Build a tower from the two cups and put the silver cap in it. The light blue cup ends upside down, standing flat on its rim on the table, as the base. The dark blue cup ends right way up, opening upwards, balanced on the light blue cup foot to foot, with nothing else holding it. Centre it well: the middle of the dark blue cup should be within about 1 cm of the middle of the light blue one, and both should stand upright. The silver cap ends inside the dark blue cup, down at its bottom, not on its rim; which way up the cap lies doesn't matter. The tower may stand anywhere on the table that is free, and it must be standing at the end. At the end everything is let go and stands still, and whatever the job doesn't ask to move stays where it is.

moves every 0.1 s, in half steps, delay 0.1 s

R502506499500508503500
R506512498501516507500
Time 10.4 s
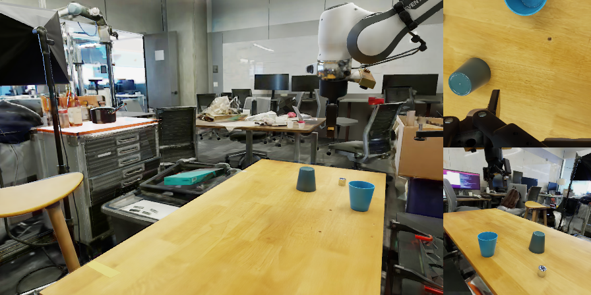C513 R579540467510597521464524410088e664434386

R507516496500524510500
R510520497503528513500
R512522498503530516500
R513520497503530516500
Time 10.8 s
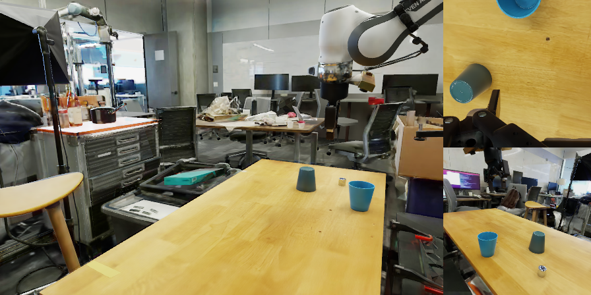C513 R580542466510597521455523414088e664434386

R515518496504530515500
R515516496506530516500
R513514494506530516500
R515514493507530515500
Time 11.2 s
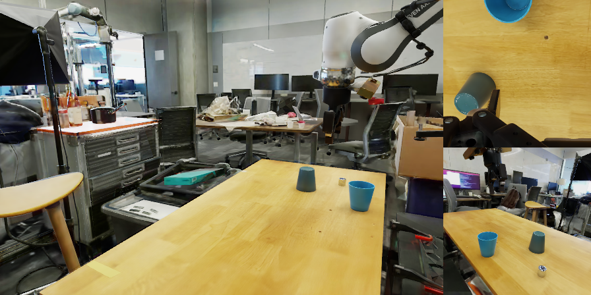C513 R581546466507598520441521422088e664434386

R516514492508530516500
R516512492508530516500
R516512492510530515500
R518512493510532515500
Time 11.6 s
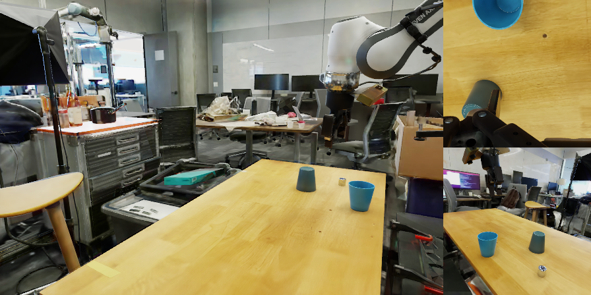C513 R582548466505597522431519430088e665435384

R516512494510530515500
R517512496510530512500
R517512496510530512500
R519512498512530511500
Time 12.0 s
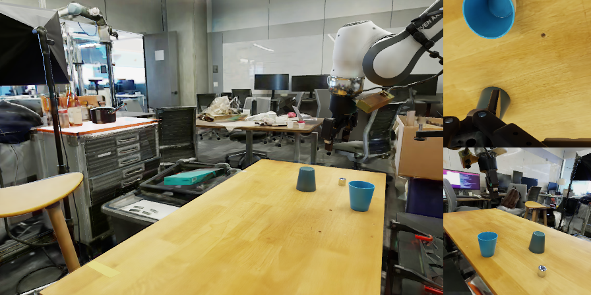C513 R583551465503597524419516443088e665435382

R519512498513530513500
R520512499515528511500
R521512501515528511500
R521512501516528510500
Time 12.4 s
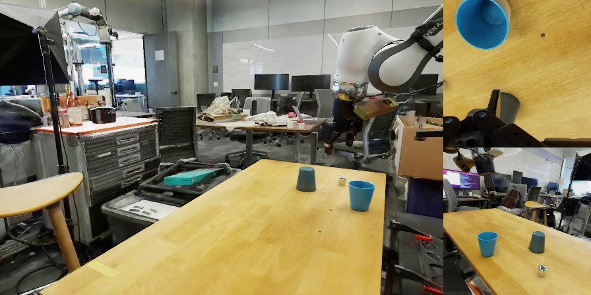C513 R584554464502596527412514454088e664435380

R521512501515528509500
R521512501515528509500
R521510501515528509500
R521510503516528510500
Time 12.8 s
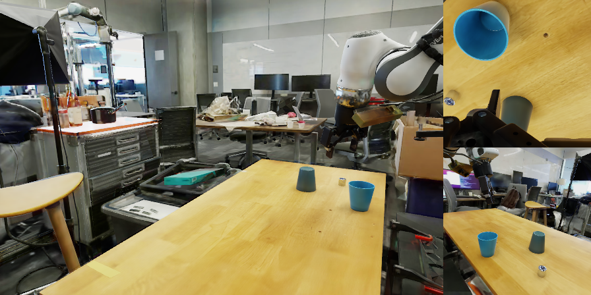C513 R586557463502595531406513467088e663436377

R521510503518528509500
R521512503516528507500
R525516503519536508500
R527522501523544509500
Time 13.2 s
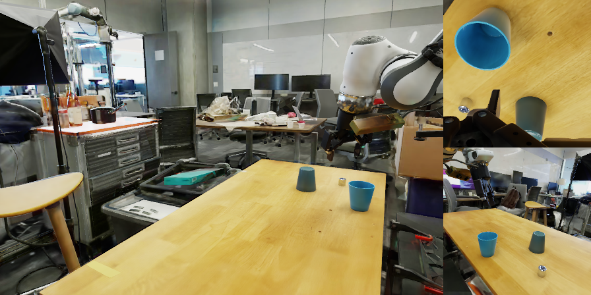C513 R588560463504593536402511484088e660436374

R530526502526550510500
R531530500528552508500e459508469
R531530500528552506500e453506477
R530532502528552506500
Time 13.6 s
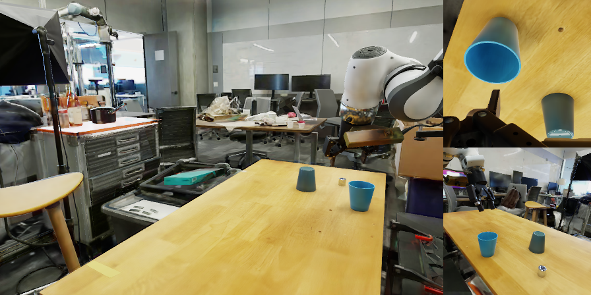C513 R592564462512589545401508511088e654437371

R527534501527552504500
R530536502526552500500
R521526503517538499500
R515522506516536497500
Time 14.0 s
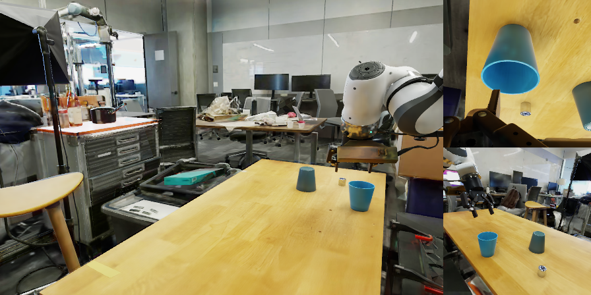C513 R595569460521584551405504532088e648438369

R511516507516534497500
R509516508515534496500
R504512507510524497500e470492545
R502512506507522496500e473492553
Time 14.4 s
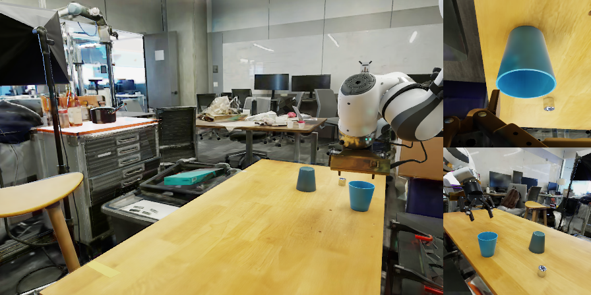C513 R598572460530579553412502547088e642438371

R504514505507522496500
R505516503509524495500
R505518503509526495500
R501514504507520496500
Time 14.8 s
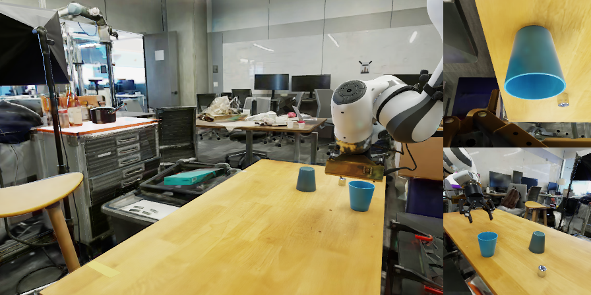C513 R600574460537576553417501556088e639437376

R497510505504514499500
R495506507502508499500
R495502507
R498498507
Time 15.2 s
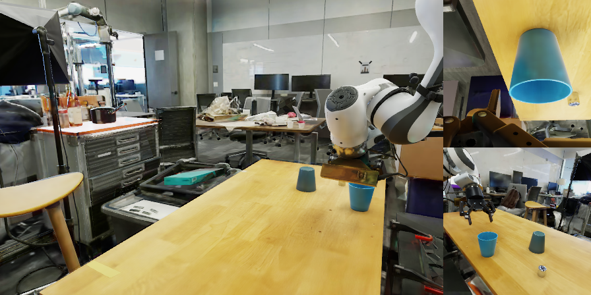C513 R600575460541575552421500562088e637436382

R498498507
R497498505
R498498504
hold
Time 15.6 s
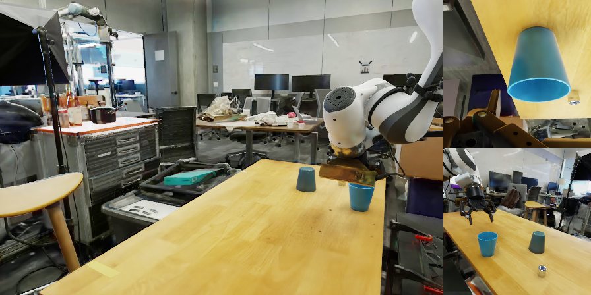C513 R600575460542575552422500562088e636436383

hold
hold
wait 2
R514522514
R530544530
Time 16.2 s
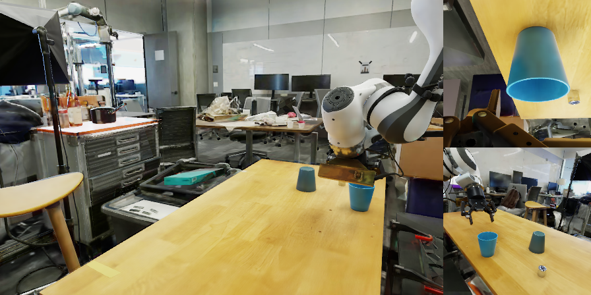C513 R599575461542574552422500562088e636436385

R530548527
R533562525494504502500
R525562518493504504500
R520558518493502504500
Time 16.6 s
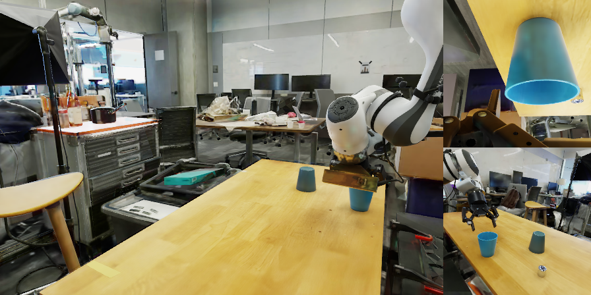C513 R605580467542572555421500561088e635436396

R509546508493502504500
R508540506493504504500
R508534506494502502500
R511532507
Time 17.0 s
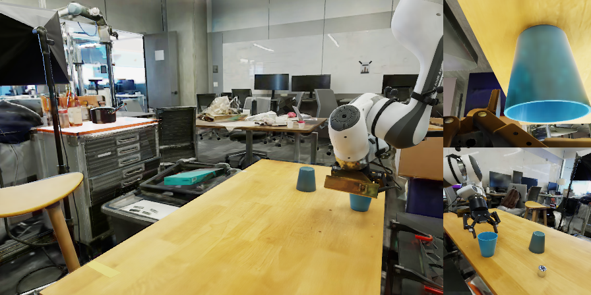C513 R607586470541574554421499562088e638437412

R512530505
R514528504
R514526504
R514524504
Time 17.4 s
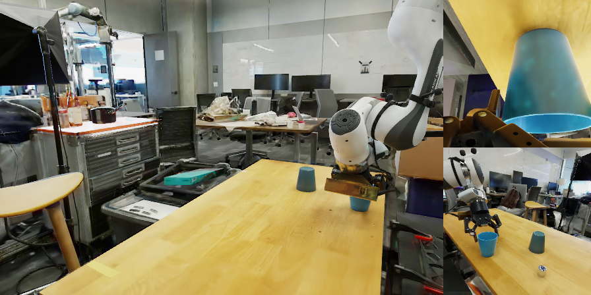C513 R608589472541574553421499562088e639439418

R514524504
R510520500
R509516495
R508512494
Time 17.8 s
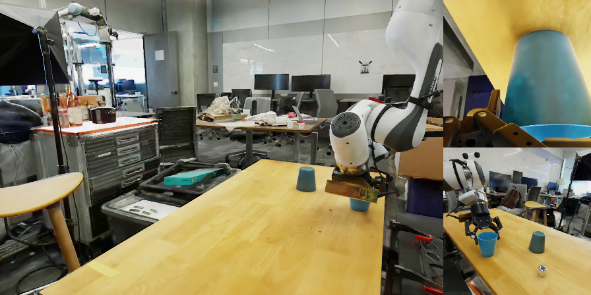C513 R609591473541574553422499562088e640440423

R506508495
R506506495
R507506496
R506506495
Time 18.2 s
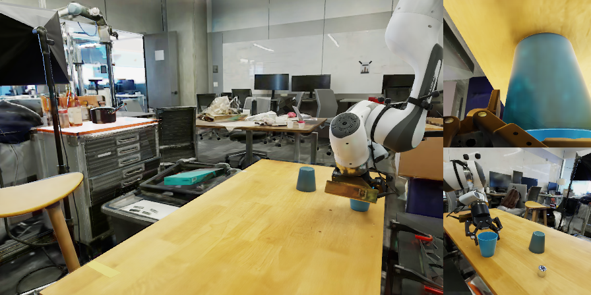C513 R609591473541575552422499563088e641441424

R503504495
R501502494
R501500494
R499500496
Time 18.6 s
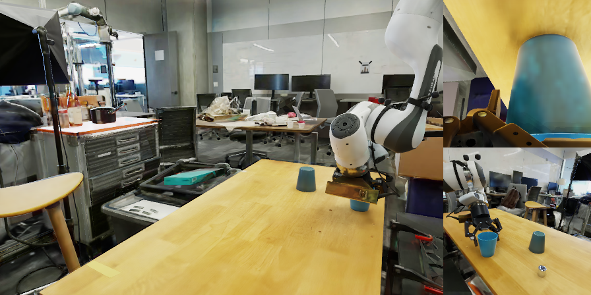C513 R609592473542575552422500563088e641441425

hold
hold
hold
hold
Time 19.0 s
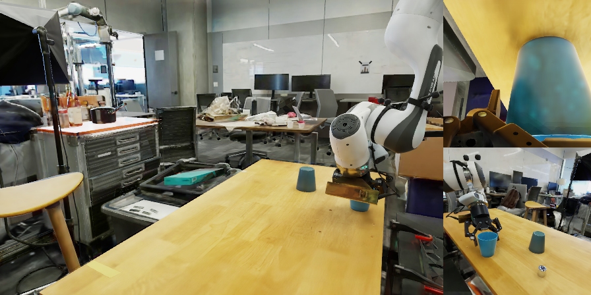C513 R609592472542575552422500562088e640441425

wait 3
R501498502500500500460
R501498502500500500460
R501498502500500500460
R500498500500500500460
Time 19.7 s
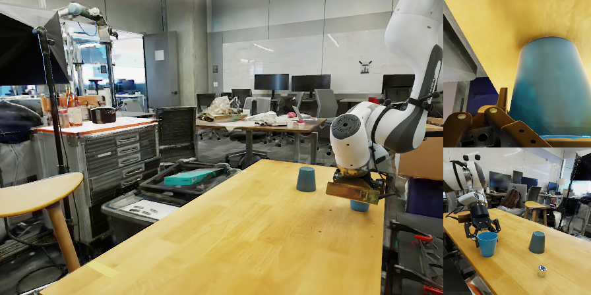C513 R609592472542575552422500562074e640441425

R500498500500500500460
R500498500500500500460
R500498500500500500460
hold
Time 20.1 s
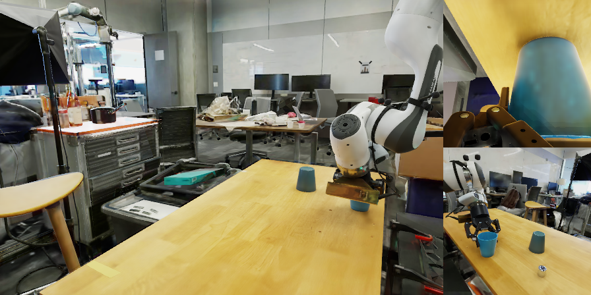C513 R609592472541575552422500562073e640441424

hold
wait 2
R492478496488500510490
R484458493474498522490
R461452490466492528490
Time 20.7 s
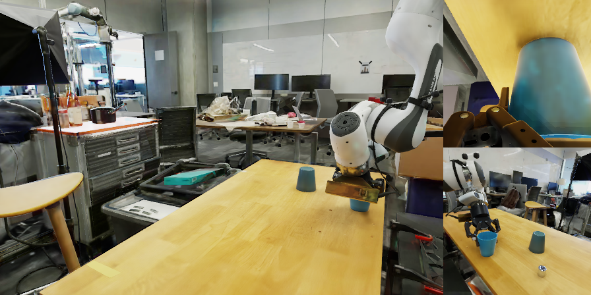C513 R607592470538581544423502563073e640439418

R448450493469484528490
R437462490475480523490
R427480480472478523490
R441496479477482516490
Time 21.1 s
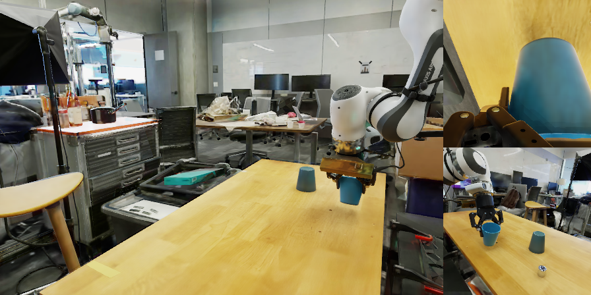C513 R597585469521592532418499557073e637436401

R436508470470484517490
R430514465464484516490
R435518465465486514490
R423520463462484513490
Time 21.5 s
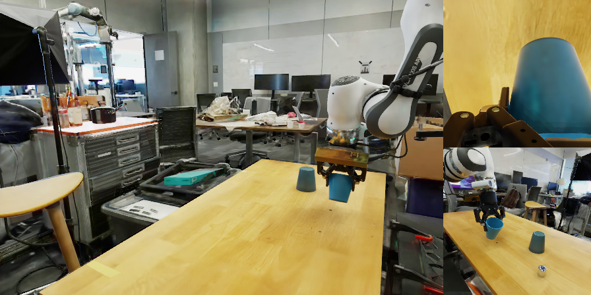C513 R587584467510597523414497550073e637435400

R413524457456482516490
R423526460459486513490
R418526456455484514490
R414528452450484512490
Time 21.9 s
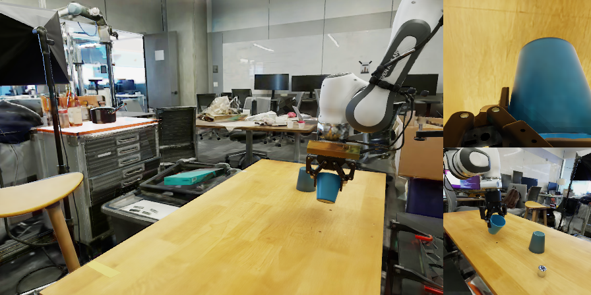C513 R578584465501599512410496544073e638436405

R424526451454486510490
R414524446451484509490
R406522442446482510490
R418520448451484509490
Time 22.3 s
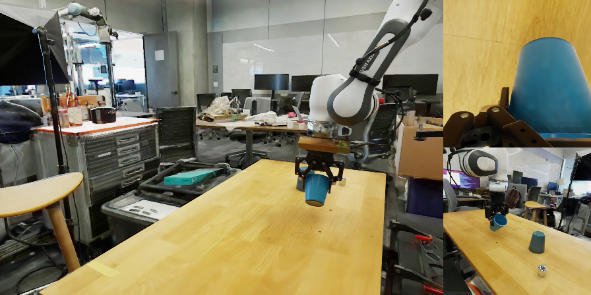C513 R568585462495600497407496537073e638438415

R411518449448484509490e503554630
R407518447444484510490e501566636
R420516449449486508490
R414516449447484508490
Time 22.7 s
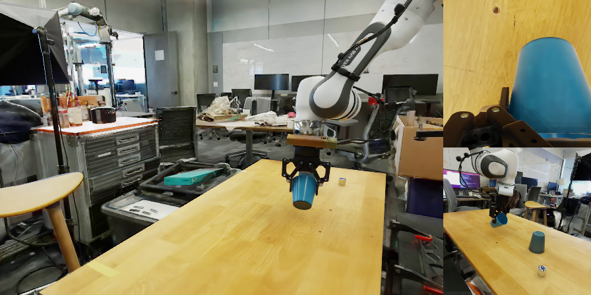C513 R556585458490597479405497530073e639443428

R414518449445482506490
R422518453450484505490
R428526456450486505490
R440532459451488504490
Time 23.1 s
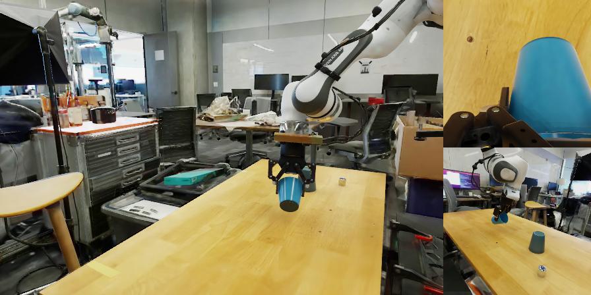C513 R545585454488592462403497523073e637451441

R451534462454490501490
R466530468463494499490
R479532471469496500490
R488532473472496497490
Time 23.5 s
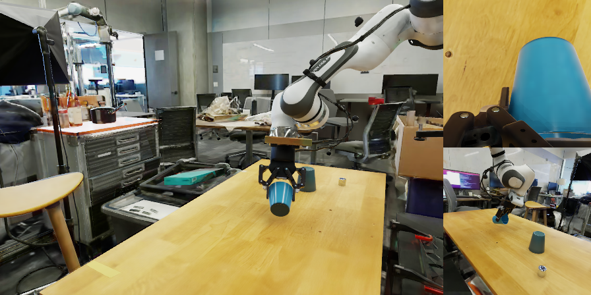C513 R538589452487585450402497520073e636459450

R497530474475496497490
R498530476476496496490
R498530476476496496490
R500530474476496496490
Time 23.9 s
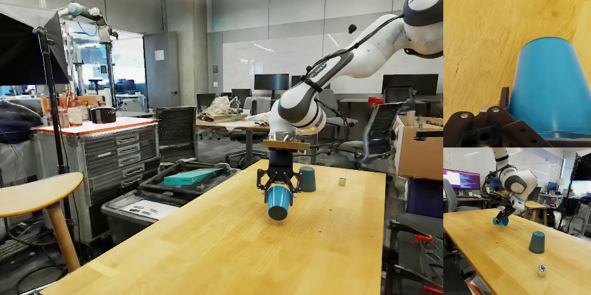C513 R537592452486582445402496520073e636464455

R500528474478496495490
R500524474481496495490
R501518476482496494490
R503512475484496493490
